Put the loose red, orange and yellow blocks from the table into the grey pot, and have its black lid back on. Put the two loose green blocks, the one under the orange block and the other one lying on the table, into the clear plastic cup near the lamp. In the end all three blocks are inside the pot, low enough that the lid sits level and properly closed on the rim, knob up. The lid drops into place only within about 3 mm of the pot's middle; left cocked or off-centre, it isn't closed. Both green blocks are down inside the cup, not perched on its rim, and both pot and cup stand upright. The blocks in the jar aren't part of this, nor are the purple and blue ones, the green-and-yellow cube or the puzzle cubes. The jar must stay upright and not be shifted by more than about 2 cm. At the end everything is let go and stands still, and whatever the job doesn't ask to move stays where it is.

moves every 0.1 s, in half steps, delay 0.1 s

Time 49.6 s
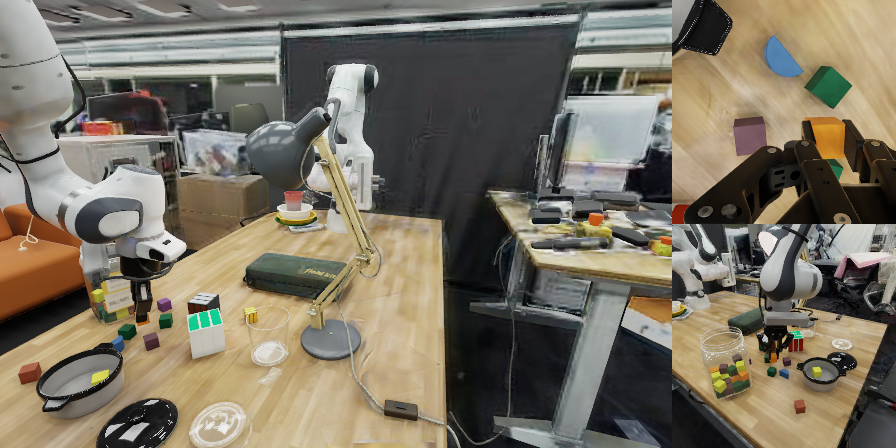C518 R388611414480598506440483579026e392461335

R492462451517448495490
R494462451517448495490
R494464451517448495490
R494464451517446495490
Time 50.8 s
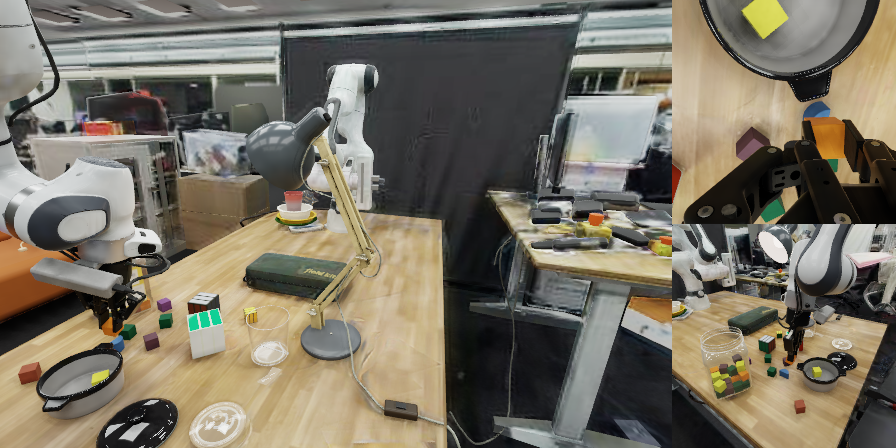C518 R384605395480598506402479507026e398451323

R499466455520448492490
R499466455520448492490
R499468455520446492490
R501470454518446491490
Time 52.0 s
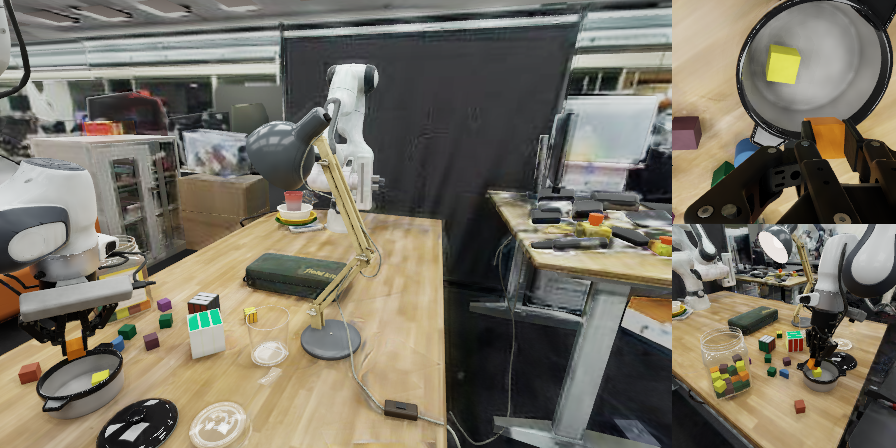C518 R381603375479598508428490431026e404446312

R505526493517450493490
R502534501517454495490
R497542509514468496490
R495544515513482500490
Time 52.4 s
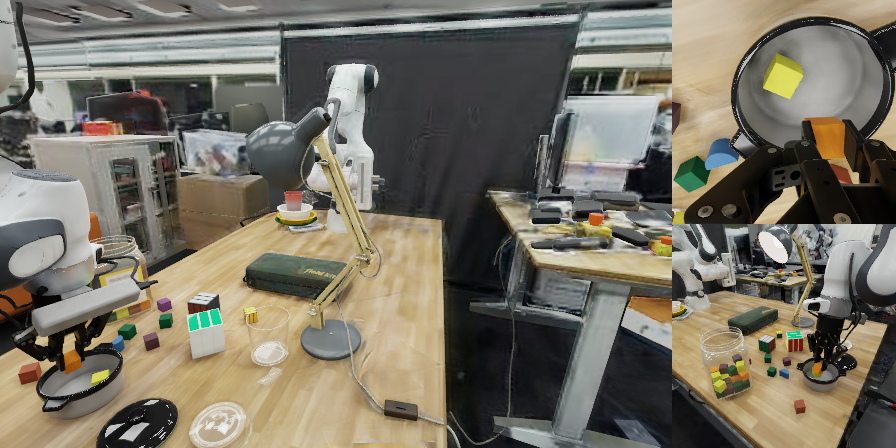C518 R382607371481598508447496415026e406448315

R495542520510492501490
R498536523508496501490
R500524523508498501490
R500518525508498501490
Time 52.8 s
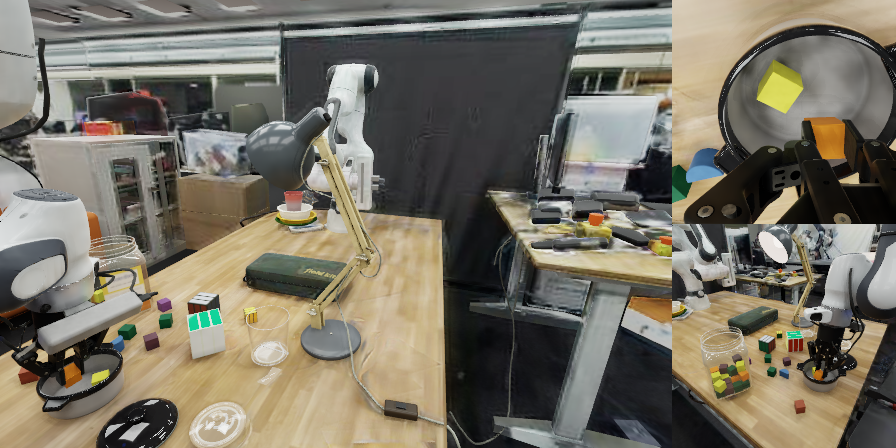C518 R381613370481598508452497413026e407452321

R500514523508498501490
R503514522509500499490
R501516522509500499490
R501518522509500499490
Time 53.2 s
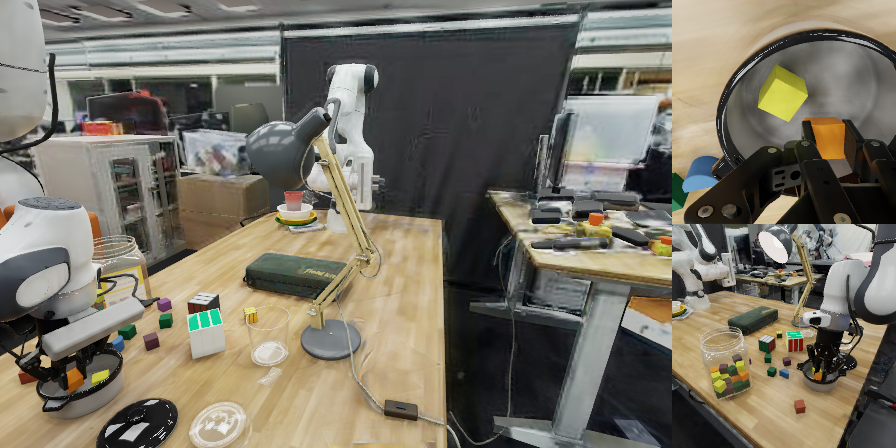C518 R382617370481598508452497412026e407455324

R499514521508500501490
R499508521508500501490
R501502522508500501490
R502500520508500501490
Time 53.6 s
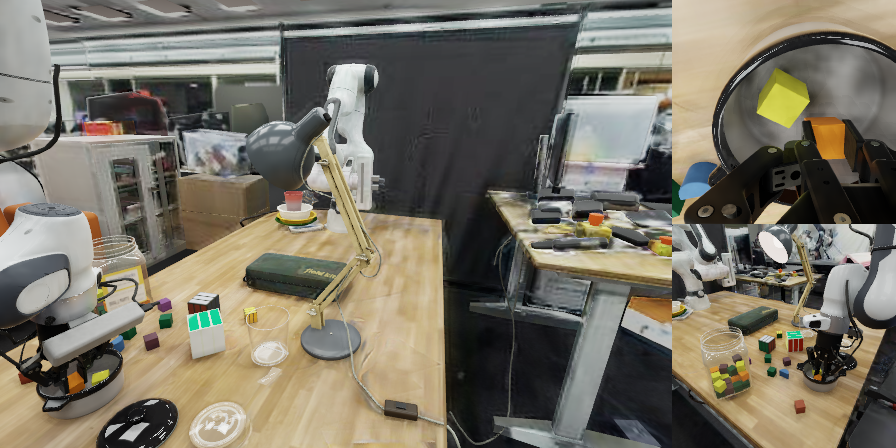C518 R381618370481598508452498412026e407456326

R502500520508500501490
R502500520508500501490
R501502515
R500500511
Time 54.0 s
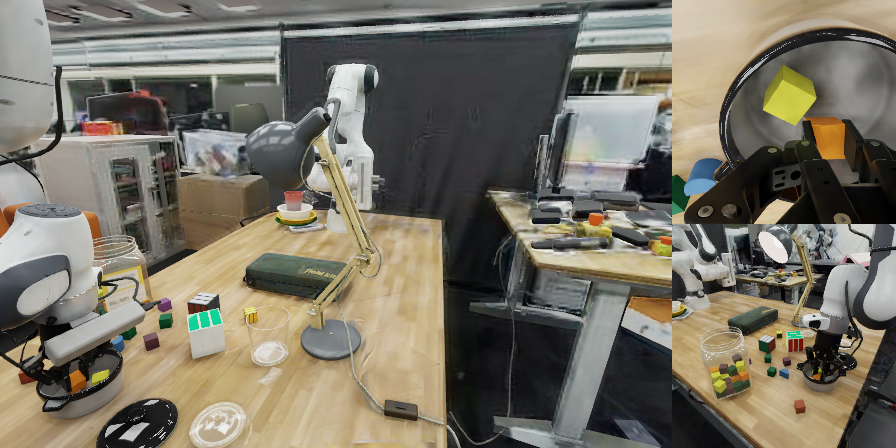C518 R381618372480598510452500412026e407457326

R502500507
hold
hold
hold
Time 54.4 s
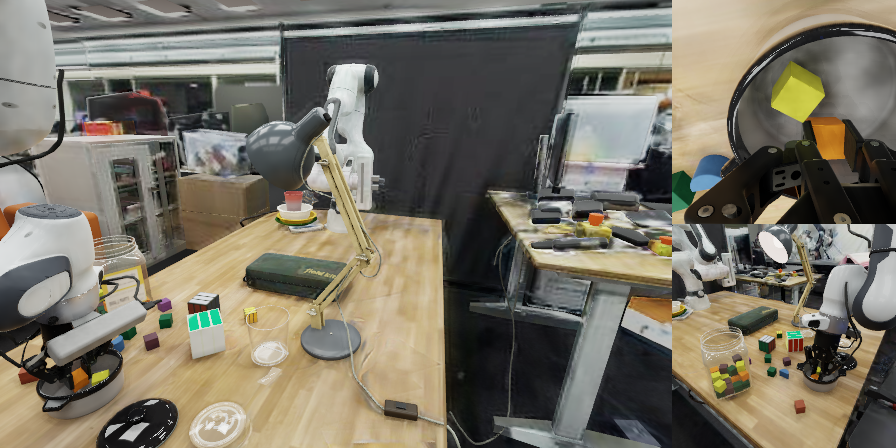C518 R381618373480597512452501412026e407457326

hold
hold
R501500498498500499514
R501500498498500499507
R501500498498500499507
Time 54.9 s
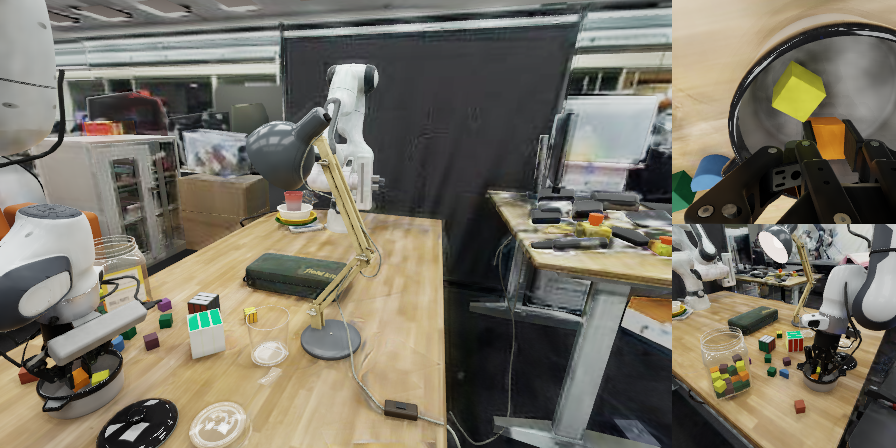C518 R381618373480597512452501412029e407457326

hold
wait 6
R501488496
R501480496
R504466495
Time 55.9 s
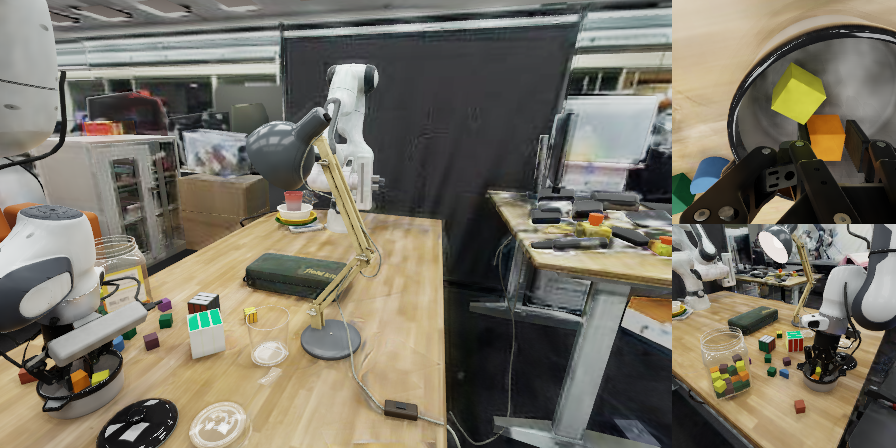C518 R382619373480597511452500412032e408457326

R506452496
R505420493497512497515
R505392487494522494515
R479394488491534490513
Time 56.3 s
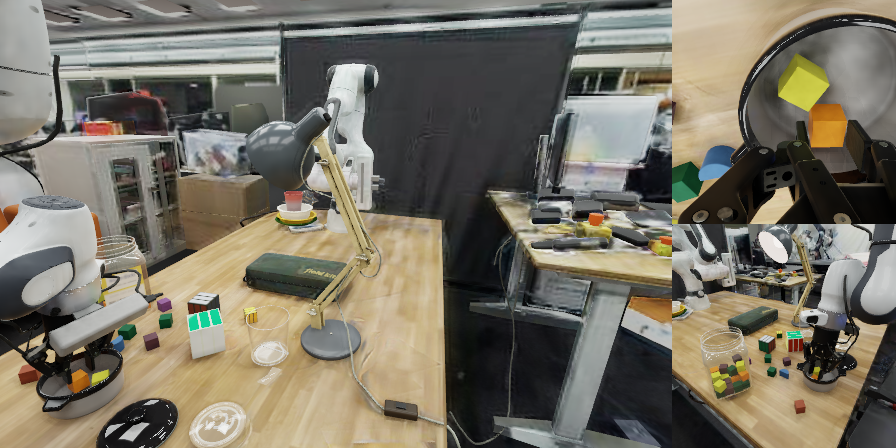C518 R382614375480597511451500413040e406454323

R457404491488540485500
R441424492488540485500
R423456501488540485500
R419484507490540486500
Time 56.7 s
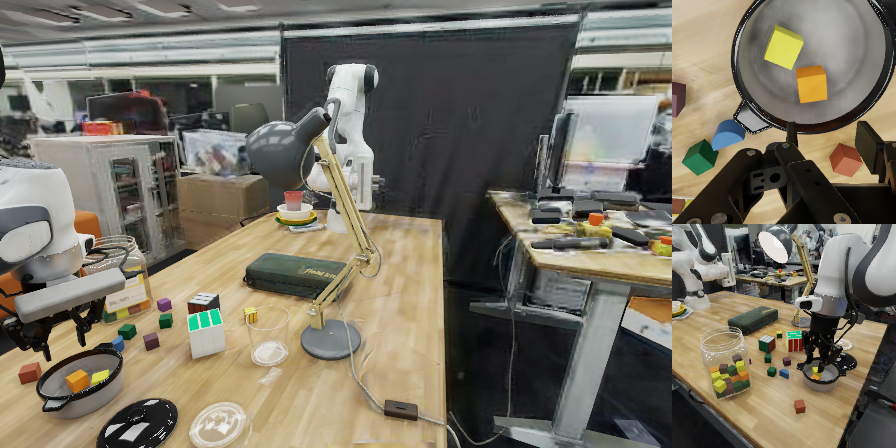C518 R375603375486599508438498421048e396445315

R421506513490542486500
R421524519489542488500
R428532523491540490500
R439540523491536490500
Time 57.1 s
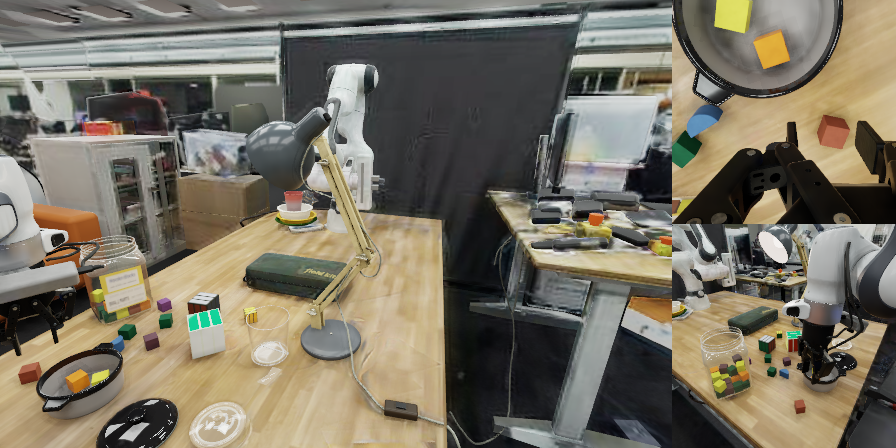C518 R363602377494600506425499433048e381443316

R453544519492530493500
R474538514494522494500
R486540510495518496500
R495540507495516496500
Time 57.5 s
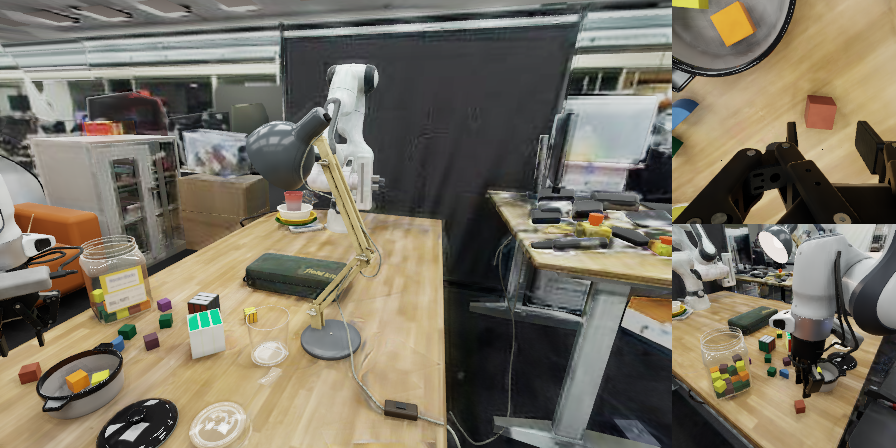C518 R355606379497600503418500443048e372446320

R498540506495514496500
R496538505495512496500
R494536504497512497500
R495532502497510497500
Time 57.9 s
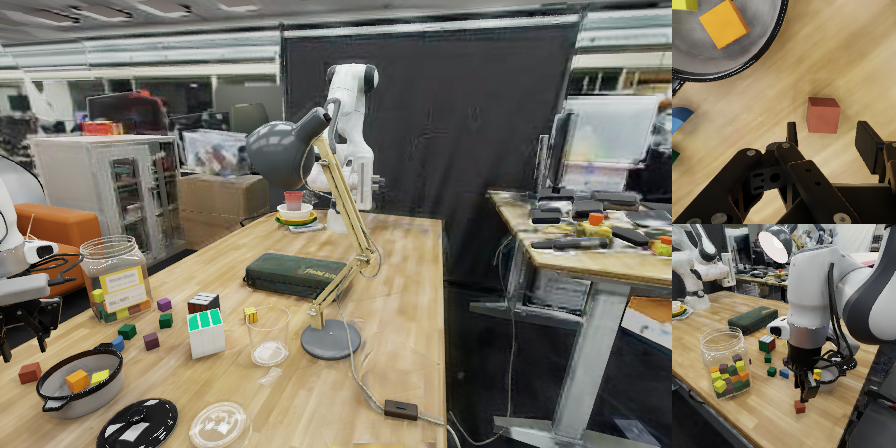C518 R354610380499600502416500446048e370449324

R495532502497510497500
R495530502497510497500
R497524501498508499500
R499520502498508499500
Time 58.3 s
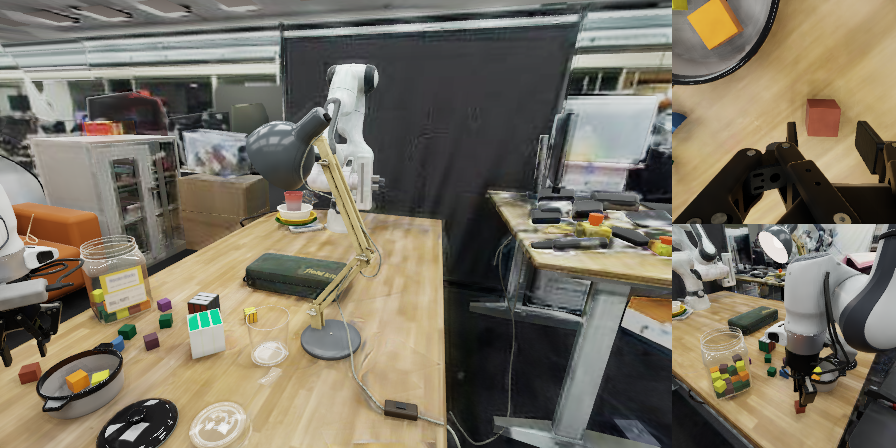C518 R353613380500600501414500448048e368451326

R500516500498506499500
R500512500500506500500
R501512498500506500500
R501510498500506500500
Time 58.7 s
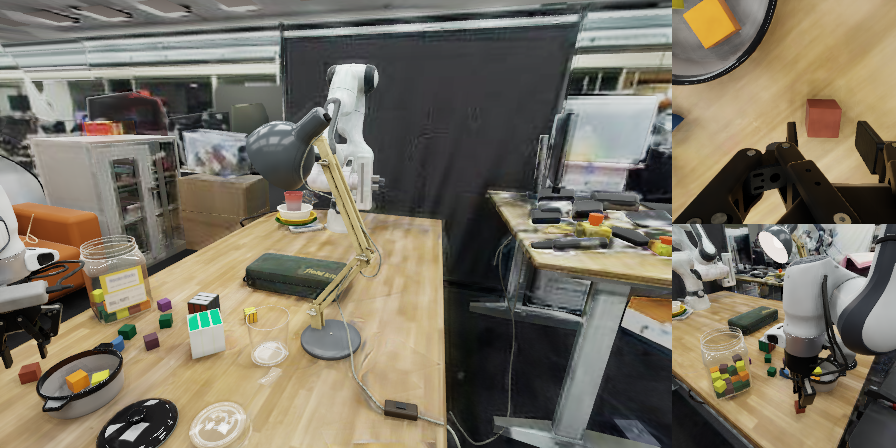C518 R353614380500600501414500449048e368452327

R500510500
R501508503
R501504503
hold
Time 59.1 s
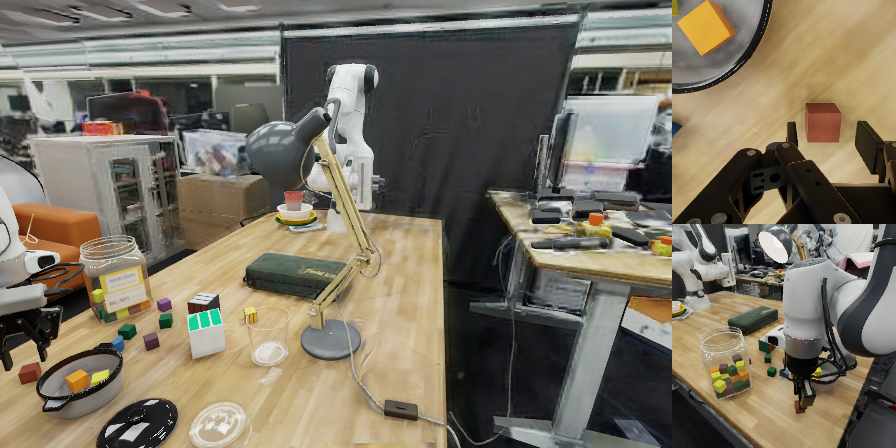C518 R353615380500600500413500451048e368453327

hold
hold
hold
hold
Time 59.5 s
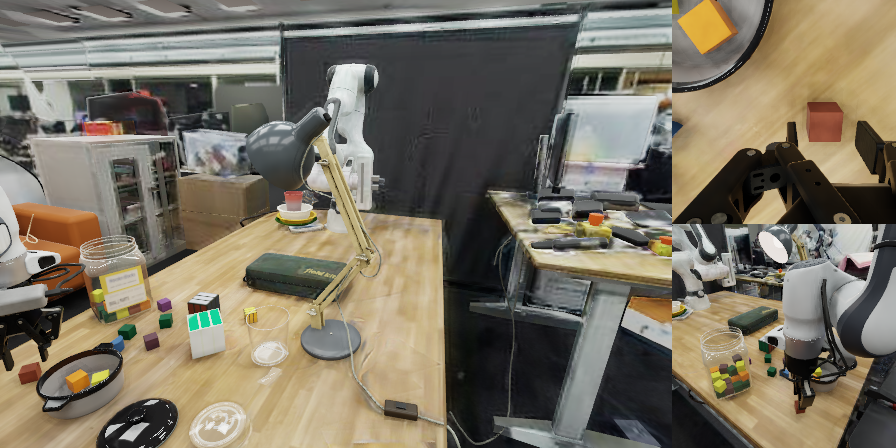C518 R353615380500600500413500451048e368453328

hold
R499510497
R499522496
R499530496
R499536496
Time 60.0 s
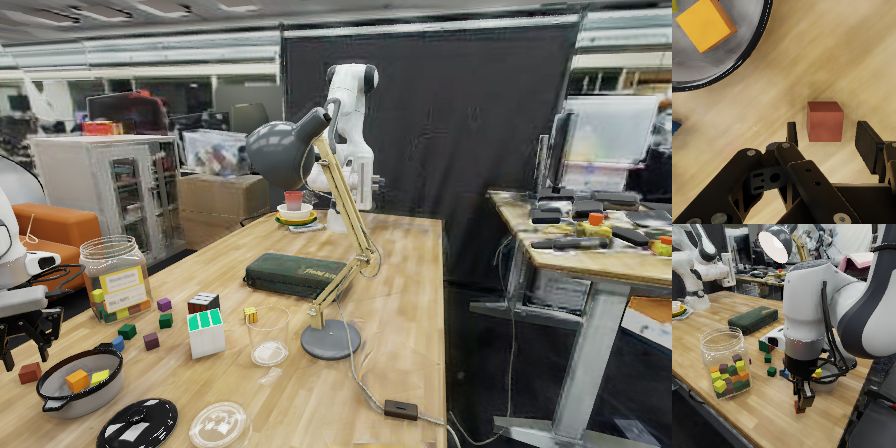C518 R353616380500600501413500451048e367454328

R500528500
R499518504
R498508506
R496502505
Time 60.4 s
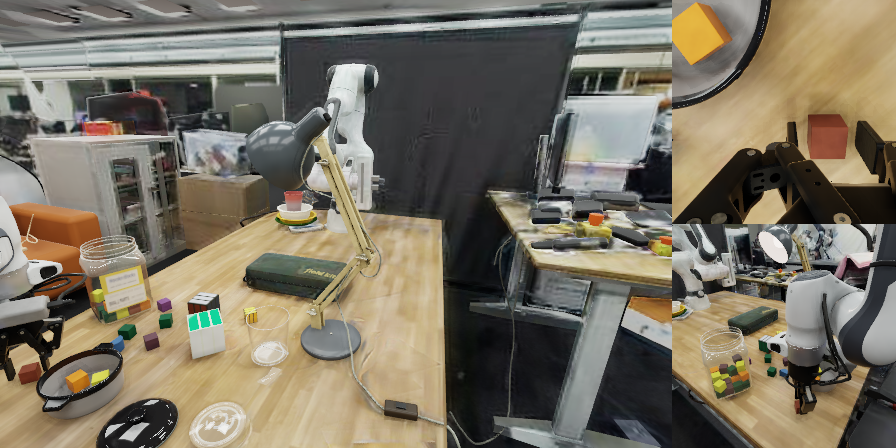C518 R353620379500600500413500451048e367456331

R496500505
R497500503
R497500501499500497460
R498502499498500499460
